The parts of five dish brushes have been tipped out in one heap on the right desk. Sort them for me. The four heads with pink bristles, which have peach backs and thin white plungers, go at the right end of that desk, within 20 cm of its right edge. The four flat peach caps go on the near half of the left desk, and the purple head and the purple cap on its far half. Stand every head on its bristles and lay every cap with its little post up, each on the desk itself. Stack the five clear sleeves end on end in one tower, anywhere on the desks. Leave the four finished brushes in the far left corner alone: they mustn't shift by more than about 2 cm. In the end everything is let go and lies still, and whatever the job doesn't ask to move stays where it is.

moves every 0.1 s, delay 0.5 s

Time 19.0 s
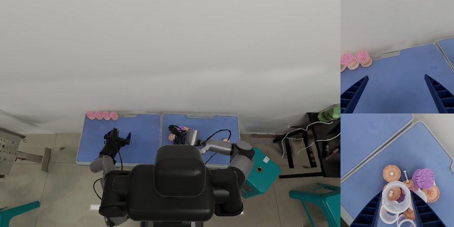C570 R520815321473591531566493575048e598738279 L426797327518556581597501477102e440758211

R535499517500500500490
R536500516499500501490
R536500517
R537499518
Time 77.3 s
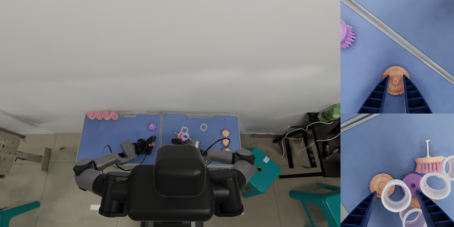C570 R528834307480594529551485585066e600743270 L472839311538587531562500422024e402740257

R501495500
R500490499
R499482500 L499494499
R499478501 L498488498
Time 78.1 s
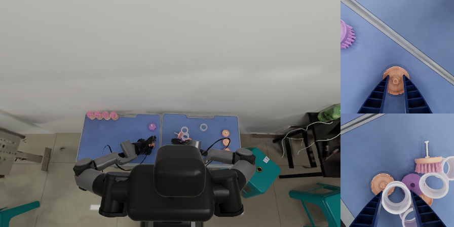C570 R528831307480594528550485585048e601742270 L472839311538587530562500422024e402740257

hold
hold
hold
R512500510499502501490
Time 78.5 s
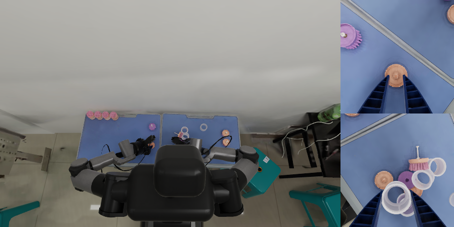C570 R528819307480594528550485585048e603739273 L471831311538587531562500422024e399736257

R523501519499503502490
R521500519
R520501517499502501490 L509500498500501500540
R523501520499502503490 L518500496500502500540
R532501528500504502490 L525500495500503499533
R519501516 L516500496500502500514
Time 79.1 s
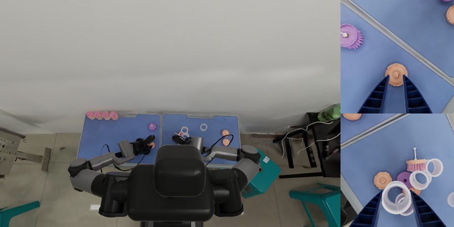C570 R530818309479594528551487585048e605737273 L471831311538587531562500422024e398736257

R519500517500502501490 L520500495500502500505
R522501520499502503490 L528501493500503500500
R532501528500504502490 L536500491500503499500
R519500517 L522500495
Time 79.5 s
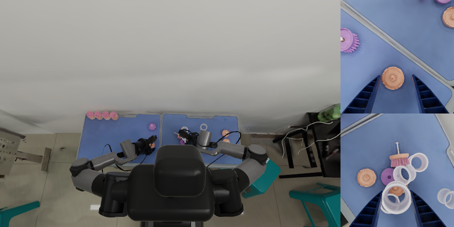C570 R539819317477593527554490583048e611731273 L475831310539587530561500421062e400738257

R519500517500503500490 L522500495500503500500
R521501520499503502490 L527501494500503501500
R530501527499504502490 L535500491500504500500e524519500
R519500517 L521500494e515512497
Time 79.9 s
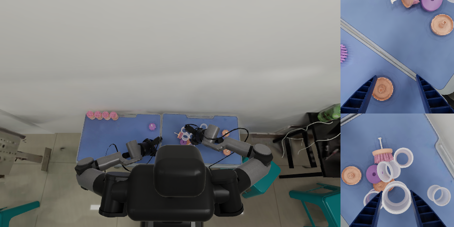C570 R548819324475593526557493582048e614726273 L484831308539588529558501419071e404742259

R519500518500503501490 L521500495499502499500
R522501521499503503490 L527501495500502500500
R529501526499505503490 L533500493500503500500
R519501517500503502490e498504500 L521501494
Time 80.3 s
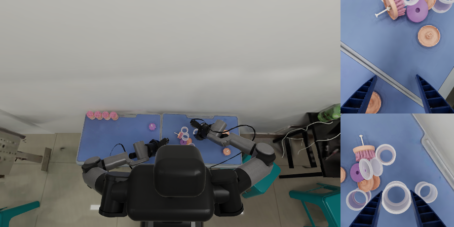C570 R556820332473593525561496579048e616723273 L494831306540588527555501417071e411748260

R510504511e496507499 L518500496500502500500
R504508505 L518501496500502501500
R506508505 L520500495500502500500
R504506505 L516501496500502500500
